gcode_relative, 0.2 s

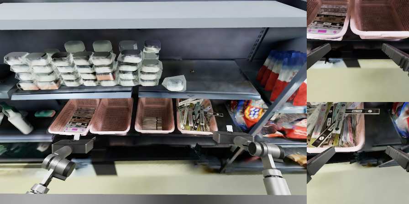R 626 -390 144, 71 -5 -70, -7 -100 0, 92. L 593 399 125, 73 2 -68, 2 -100 -1, 92. Base. Camera 141 0 871, 71 1 -70, 1 -100 0

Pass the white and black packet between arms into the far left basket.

M100 (base) 9.7 2.3 0.0
